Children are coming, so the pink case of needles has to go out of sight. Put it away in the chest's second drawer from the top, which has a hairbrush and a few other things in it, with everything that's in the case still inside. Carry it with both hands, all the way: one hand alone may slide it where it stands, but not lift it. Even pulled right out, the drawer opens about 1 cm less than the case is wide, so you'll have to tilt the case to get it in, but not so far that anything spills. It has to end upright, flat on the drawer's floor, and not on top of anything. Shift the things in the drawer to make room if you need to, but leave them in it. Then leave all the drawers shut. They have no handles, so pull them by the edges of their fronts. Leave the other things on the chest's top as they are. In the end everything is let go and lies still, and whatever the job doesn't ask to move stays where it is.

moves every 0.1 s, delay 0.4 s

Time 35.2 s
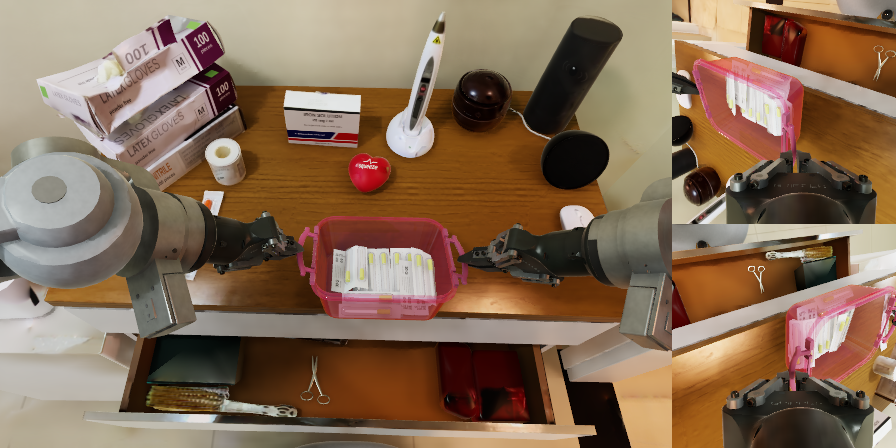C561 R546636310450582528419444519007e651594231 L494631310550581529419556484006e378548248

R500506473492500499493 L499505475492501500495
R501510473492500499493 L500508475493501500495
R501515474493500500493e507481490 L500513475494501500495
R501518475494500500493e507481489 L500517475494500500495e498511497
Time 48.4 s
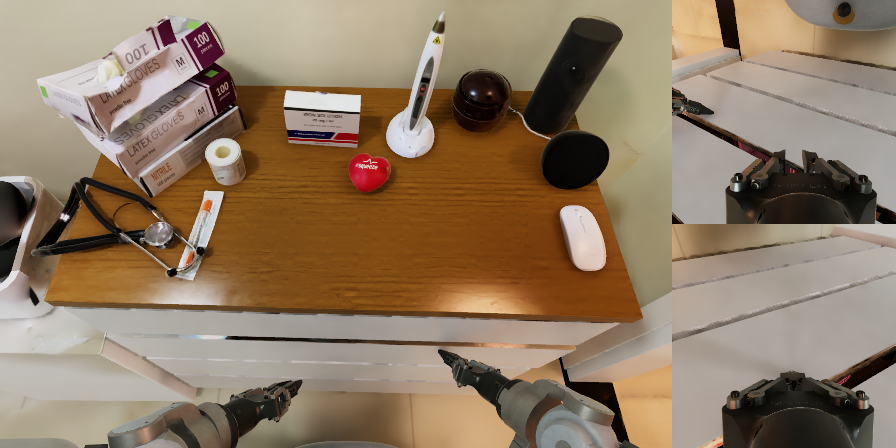C561 R556717302460572557413451502000e641612208 L490698280548576544415552502020e379590240

R502495515
R503495514e497504498
R503494514503502500500e497504498
R504493514503502500500
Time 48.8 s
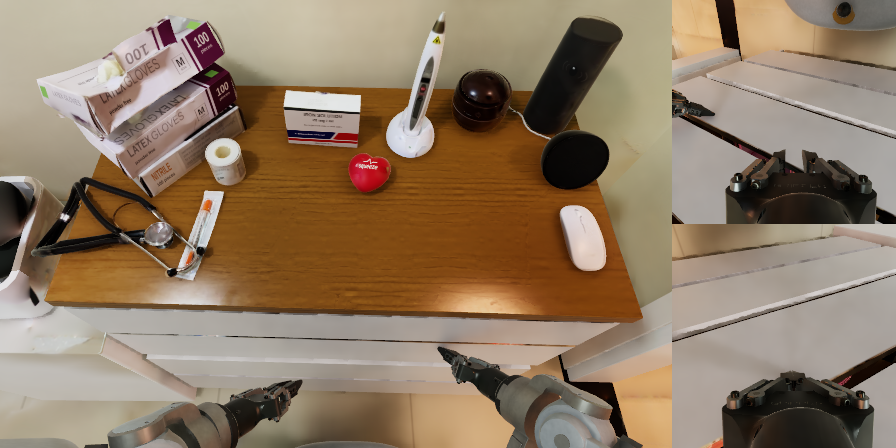C561 R556718303460573556413451502000e640613208 L490698280548576544415552502020e379590240

R504493514503502500500
R504493514503502500500
R504493514503502500500
R504493514503502500500
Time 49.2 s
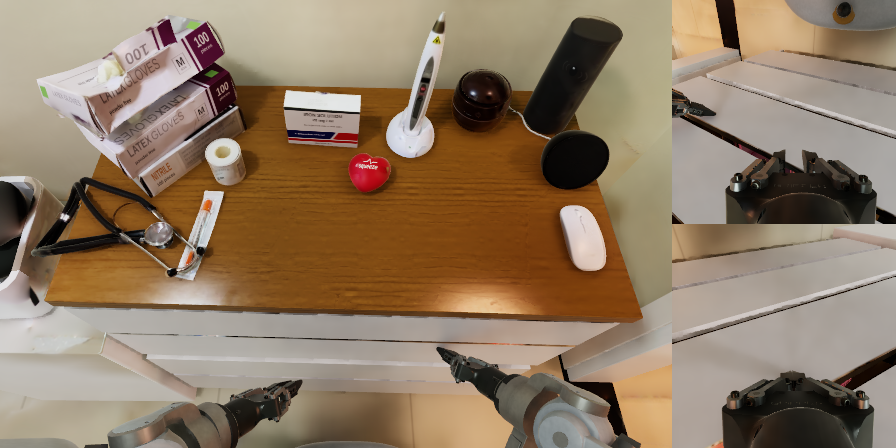C561 R556718303460573555413451502000e640613207 L490698280548576544415552502020e379590240

R504493514503502500500
R503490500503502500500
R503487486503502500500
R505475476
R506468470
R506461478
R504463481
R502477489
